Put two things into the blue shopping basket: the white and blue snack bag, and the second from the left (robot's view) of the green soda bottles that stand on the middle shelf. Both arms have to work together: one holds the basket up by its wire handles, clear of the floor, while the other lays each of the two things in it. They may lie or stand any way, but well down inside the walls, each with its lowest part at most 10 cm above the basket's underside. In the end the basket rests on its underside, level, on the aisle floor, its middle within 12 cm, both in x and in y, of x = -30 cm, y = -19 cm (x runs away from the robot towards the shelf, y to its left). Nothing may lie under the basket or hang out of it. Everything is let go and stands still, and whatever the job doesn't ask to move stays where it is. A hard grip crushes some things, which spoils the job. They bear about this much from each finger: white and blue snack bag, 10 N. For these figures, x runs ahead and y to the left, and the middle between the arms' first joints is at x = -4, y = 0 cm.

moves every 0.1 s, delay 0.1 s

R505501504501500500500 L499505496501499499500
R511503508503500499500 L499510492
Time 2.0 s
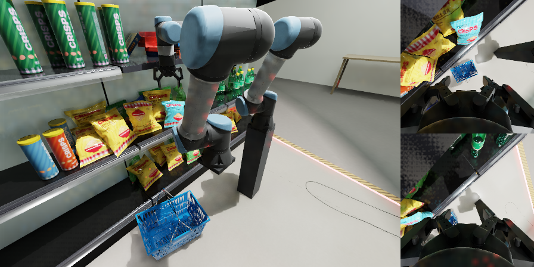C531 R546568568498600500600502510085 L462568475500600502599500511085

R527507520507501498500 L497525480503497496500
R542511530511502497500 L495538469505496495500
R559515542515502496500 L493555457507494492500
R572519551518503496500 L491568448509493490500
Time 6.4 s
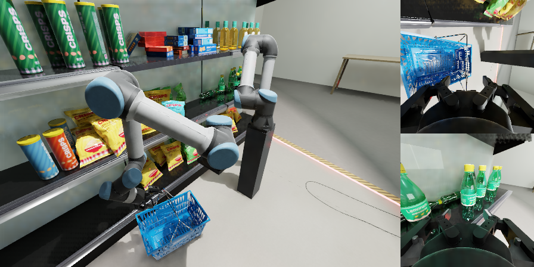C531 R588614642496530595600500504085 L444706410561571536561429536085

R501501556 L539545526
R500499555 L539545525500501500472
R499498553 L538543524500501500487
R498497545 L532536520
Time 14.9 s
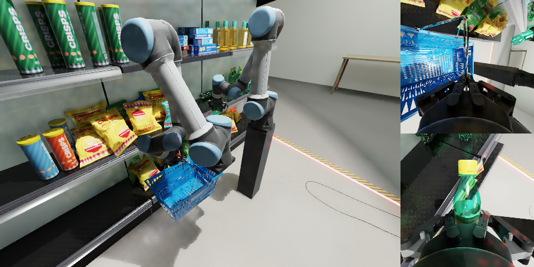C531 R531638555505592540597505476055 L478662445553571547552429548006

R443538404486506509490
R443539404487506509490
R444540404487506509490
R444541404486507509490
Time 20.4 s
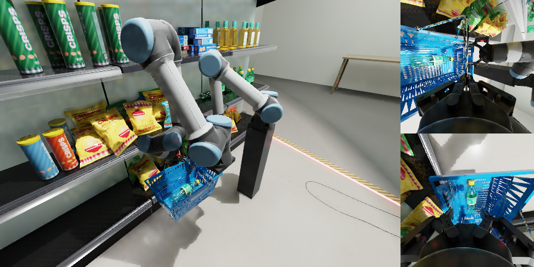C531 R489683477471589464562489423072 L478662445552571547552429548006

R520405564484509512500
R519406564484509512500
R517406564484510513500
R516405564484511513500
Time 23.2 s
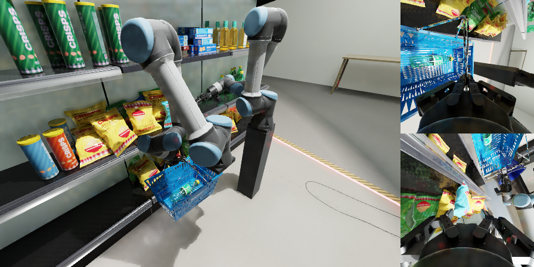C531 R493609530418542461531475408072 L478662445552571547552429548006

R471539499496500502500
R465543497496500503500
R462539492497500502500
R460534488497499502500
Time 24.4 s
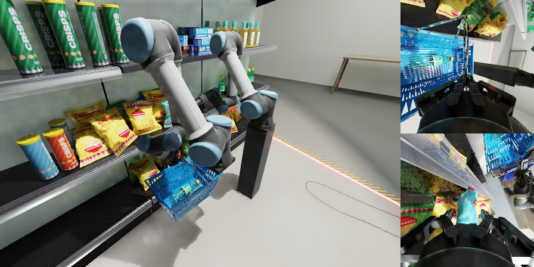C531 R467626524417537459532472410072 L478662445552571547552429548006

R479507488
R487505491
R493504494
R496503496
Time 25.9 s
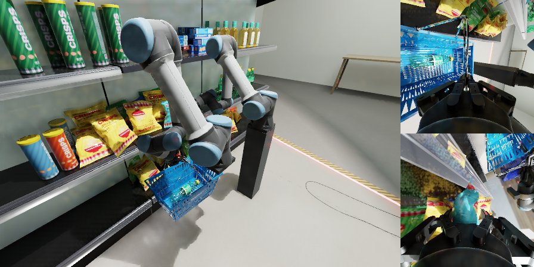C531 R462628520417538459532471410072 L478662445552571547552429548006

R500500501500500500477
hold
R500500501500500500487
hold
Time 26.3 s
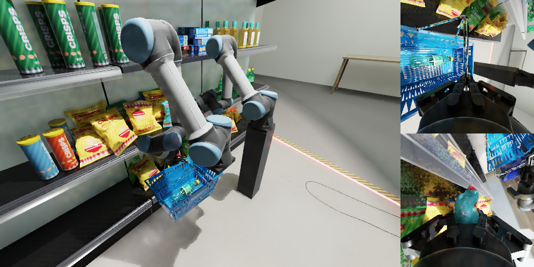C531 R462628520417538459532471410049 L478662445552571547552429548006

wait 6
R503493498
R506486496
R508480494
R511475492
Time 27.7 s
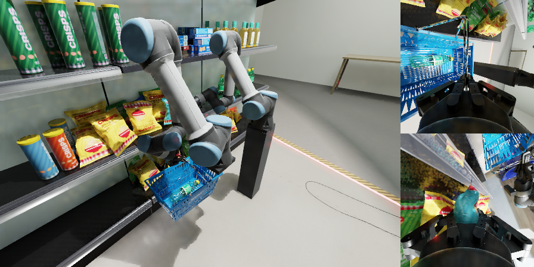C531 R464622519417538459532471410049 L478662445552571547552429548006

R502498498
R501499498
hold
hold
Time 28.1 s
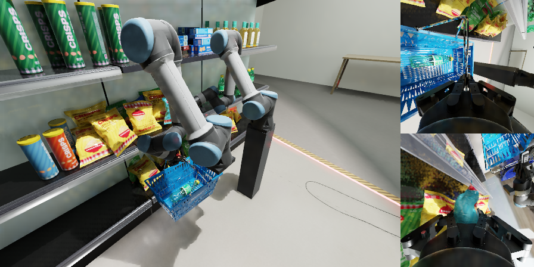C531 R465621519417538459532471410049 L478662445552571547552429548006

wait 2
R503500495
R507500490500499499500
R517501476499498496500
R526502463499496494500
R539507446498494491500
R549512433498493488500
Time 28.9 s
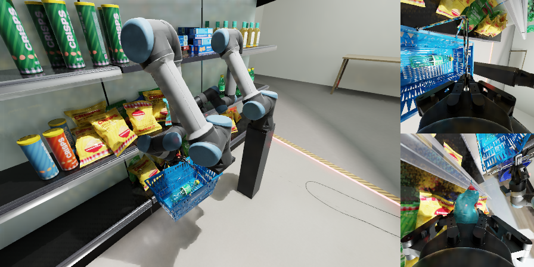C531 R469621512419540457533470411049 L478662445552571547552429548006

R556525427500492484500
R559537425501492480500
R556557434505492476500
R551573443508493473500
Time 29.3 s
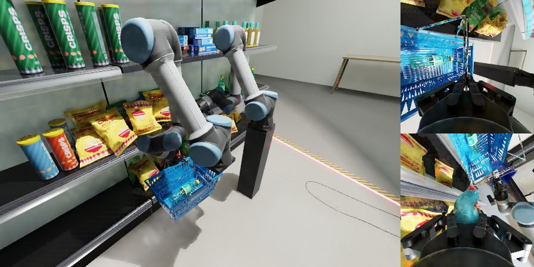C531 R482627495428550452534465413049 L478662445553571547552429548006

R544586451511493472500
R539594456513493472500
R532599456513493473500
R527600455513492475500
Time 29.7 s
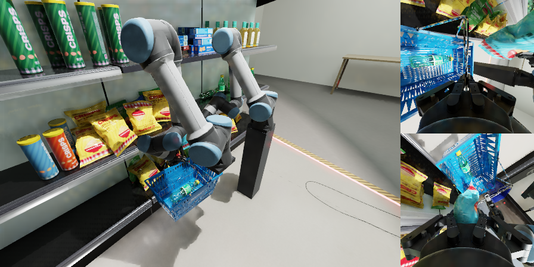C531 R492647483444569454531465411049 L478662445553571547552429548006

R518599450512492478500
R511598446511491481500
R498592439509490488500
R488587433507490493500
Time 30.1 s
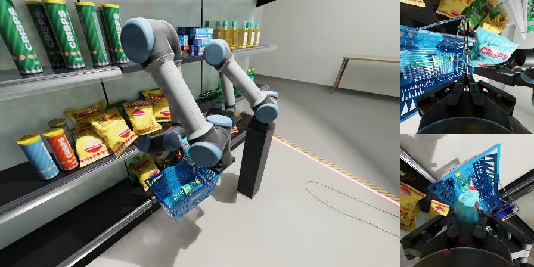C531 R495668473459581457531468410049 L478662445553571547552429548006

R480581433503490499500
R475577435499491503500
R476572443495492505500
R478569450493493506500
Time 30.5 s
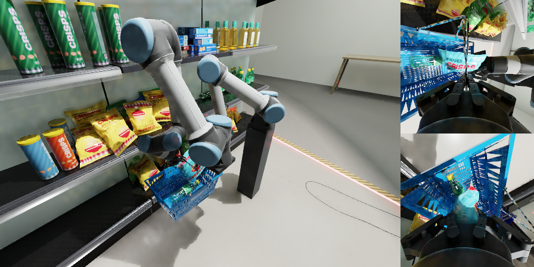C531 R490689456464583456538470412049 L478662445553571547552429548006

R482564458491494506500
R484561463491495506500
R487556468491496506500
R488553471491497506500
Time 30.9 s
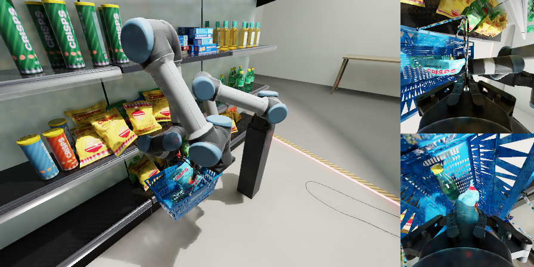C531 R485704446462577449544466417049 L478662445553571547552429548006

R491545476492497505500
R493538480493498504500
R496527487495498502521
R498518491497499501521
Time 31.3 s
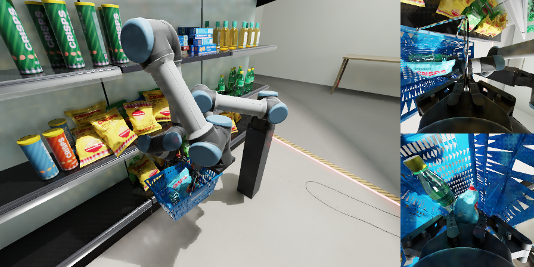C531 R483713441460573444547463420049 L478662445553571547552429548006

R500511495499499501521
R501507497500500500521
R501505498500500500511
R502504499
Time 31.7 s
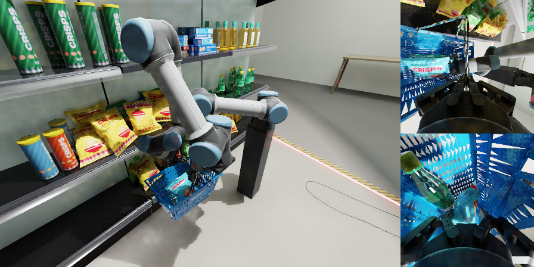C531 R482715440460571442548462420070 L478662445553571547552429548006

R501503500
R501502500
hold
hold
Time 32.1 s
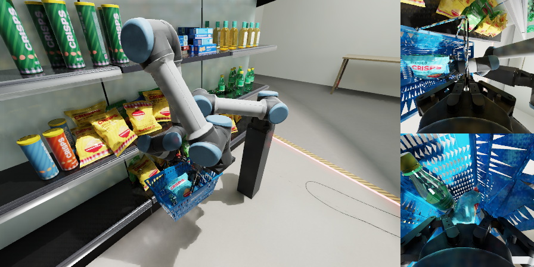C531 R483716439460571442547462420070 L478662445553571547552429548006

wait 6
R502493502501500499500
R504487504502499499500
R509470511505499497500
R513455517508499495500
R518442525510499494500
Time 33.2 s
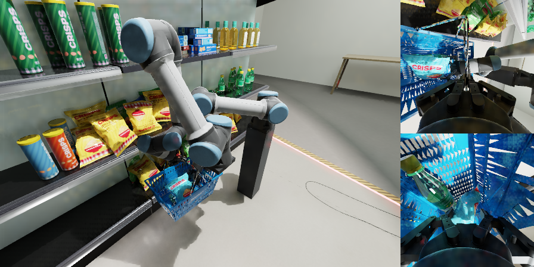C531 R484712441462573444547463420070 L478662445553571547552429548006

R522433532510499493500
R526428539509499493500
R529425546508499494500
R532425554506500494500 L501502496
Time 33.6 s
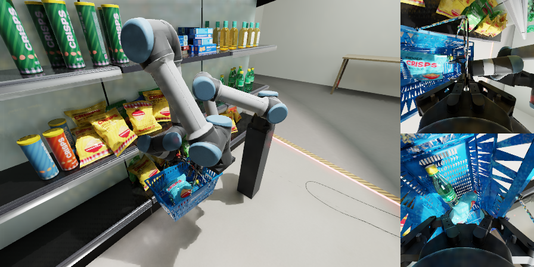C531 R489696448467580450546467418070 L478662445553571547552429548006

R534425560504501495500 L502504492
R534431563501501496500 L506509479500498500494
R533436564499502497500 L509514468500496500494
R528449554498502498500 L518522451500494500494
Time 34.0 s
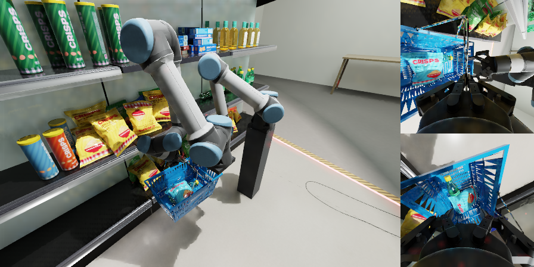C531 R497679463470583452545468416070 L479663443552571548552429548006

R522460543498502498500 L525528438500492500494
R515474528 L537533427500490500494
R509484517 L546537421500489500494
R505491509 L559538421500488500494
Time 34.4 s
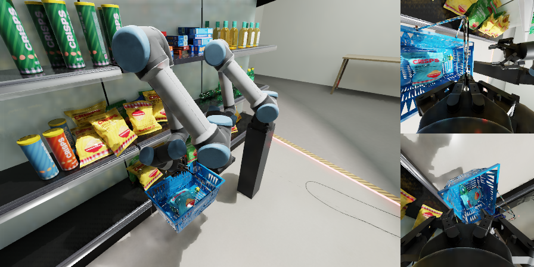C531 R502670472470582452543466416070 L484670427548571551549430551006

R502495505 L568538423500488500494
R501498503 L579536430500488500494
R500499502 L586535437500487499494
L594532446501487499494
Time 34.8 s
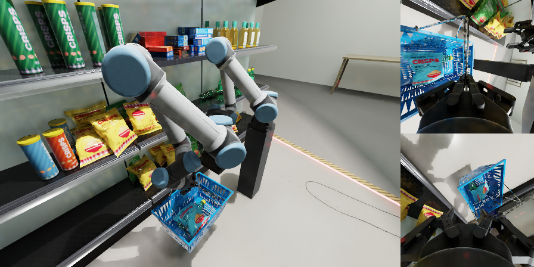C531 R503669473470582452543466416070 L500679409542571556544430556006

L599530453501487499494
L604527462501488499494
L607525469501488499494
L609523477501489499494
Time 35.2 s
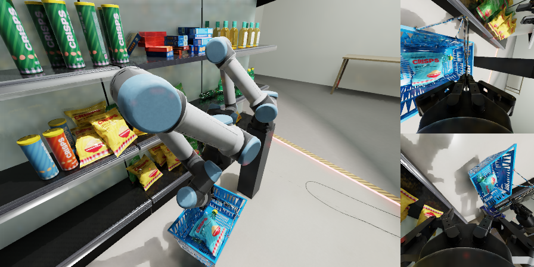C531 R503669474470582451543466416070 L523686396536571560537430561006

L611522484501490499494
L612522494501492499494
L613521502501494500494
L613521512501496500494
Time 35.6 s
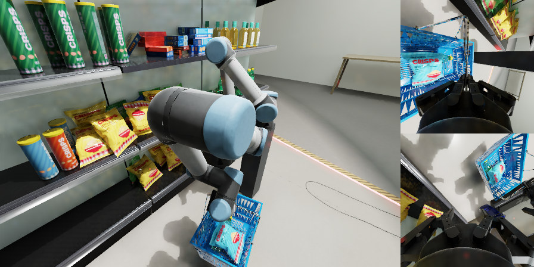C531 R503669474470582451543466416070 L545691392532571563533430563006

L612521519
L610521528501500499494
L608521535501502499494
L605521543501504499494
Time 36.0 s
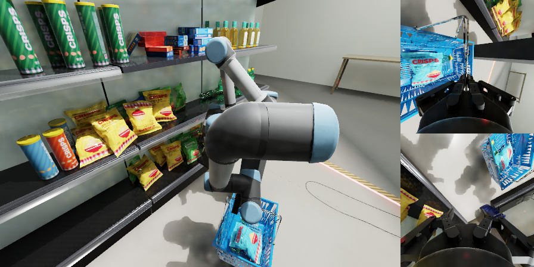C531 R503669474470582451543466416070 L572696395530571563532430564006

L603521549501506499494
L599520556501507499494
L597520561501508499494
L594519566501510499494
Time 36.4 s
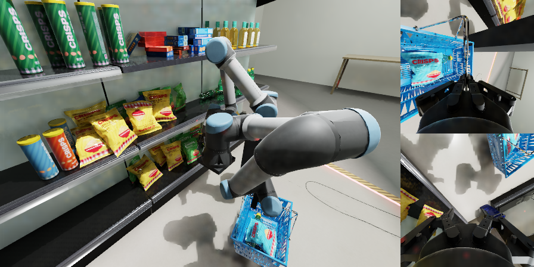C531 R503669473470582451543466416070 L597702404533571562534430563006

L591519570501511499494
L587518573501512499494
L583517576501512499494
L579517577502513499494
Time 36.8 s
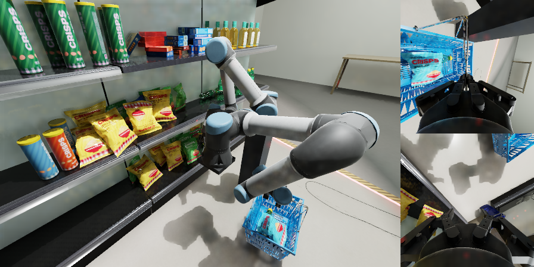C531 R503669473470582451543466416070 L622707421539572557541431559006

L575518577502513499494
L562525568502511499494
L551532558502510499494
L535537543502507499494
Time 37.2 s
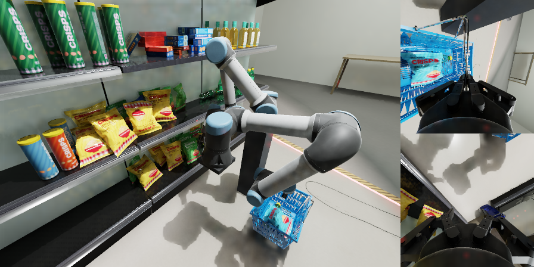C531 R503669473470582451543466416070 L639712437545572553547430554006

L522539530501504499494
L512535519
L506530512
L502520507
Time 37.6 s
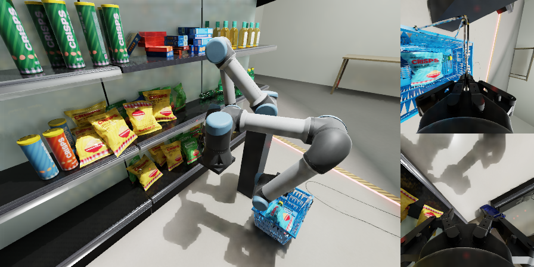C531 R503669473470582451543466416070 L645721444548571552548430552006

L501513505
L500507503
L499504503
L499502503
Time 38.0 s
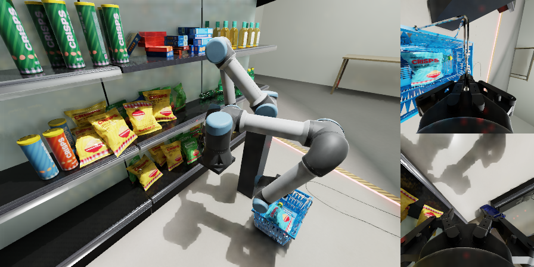C531 R503669473470582451543466416070 L645724444548571552548430552006

L499501503
L499501503
L499501502
hold
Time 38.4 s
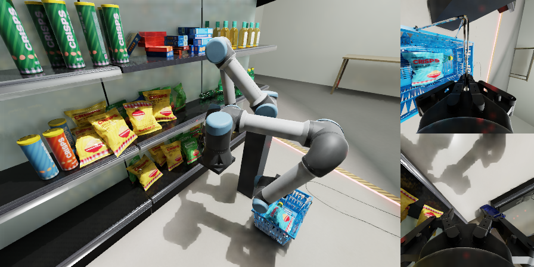C531 R503669473470582451543466416070 L645724444548571552548429552006

hold
hold
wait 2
L500499500500500500537
L500499500500500500537
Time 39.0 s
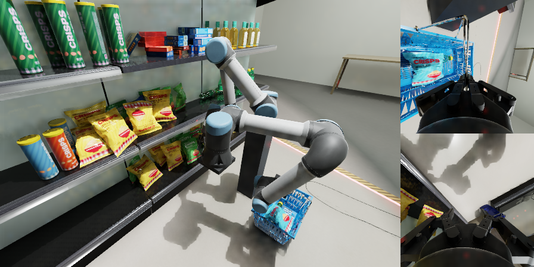C531 R503669473470582451543466416070 L645724445548571552548429552006

L500499500500500500537
L500499500500500500537
L500499500500500500529
L500499500500500500514
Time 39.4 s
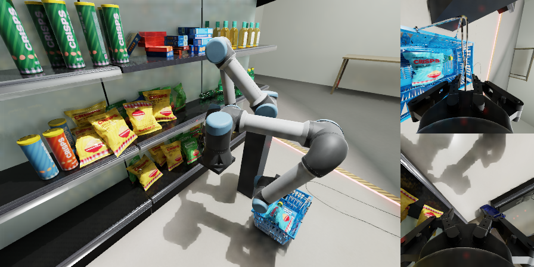C531 R503669473470582451543466416070 L645724445548571552548429552036

L501500499
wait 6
L498496497
L495491494
L488479487
L481468480
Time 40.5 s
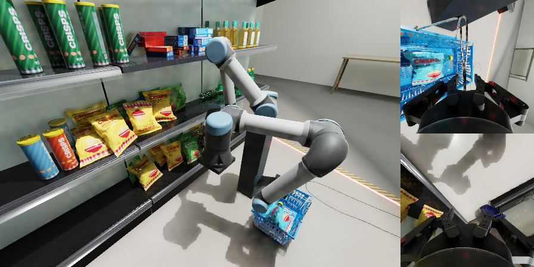C531 R503669473470582451543466416070 L644723444548571552548429552043

L476459475
L472453472
L475459475
L479465480
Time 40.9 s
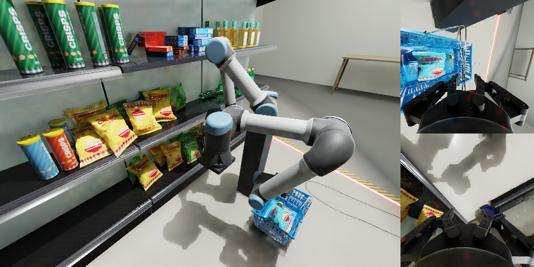C531 R503669473470582451543466416070 L639713438548571552548429552043

L485477487
L491486493
L494492497
L497496499
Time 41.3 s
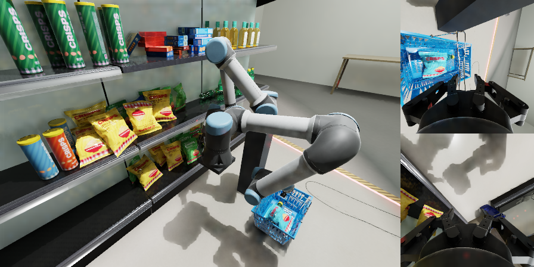C531 R503669473470582451543466416070 L636708434548571552548429552043

L498498500
L498499500
hold
hold
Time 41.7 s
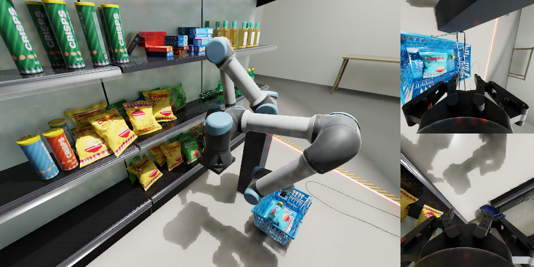C531 R503669473470582451543466416070 L635708434548571552548429552043

hold
hold
hold
hold
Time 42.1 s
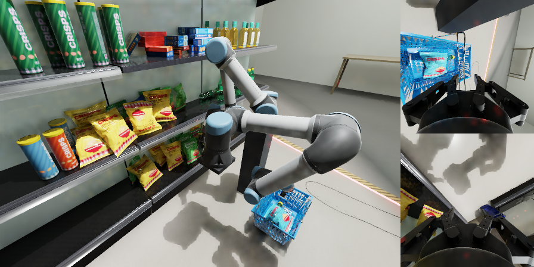C531 R503669473470582451543466416070 L635708434548571552548429552043

hold
hold
hold
hold
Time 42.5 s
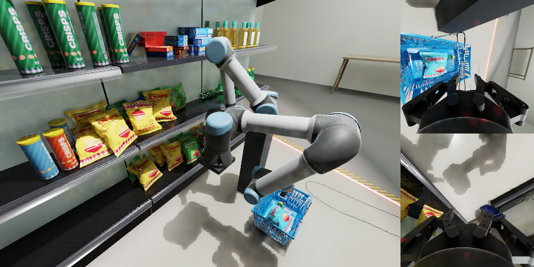C531 R503669473470582451543466416070 L635708434548571552548429552043

hold
hold
hold
hold
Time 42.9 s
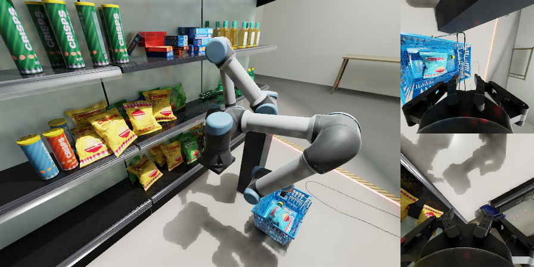C531 R503669473470582451543466416070 L635708434548571552548429552043

done
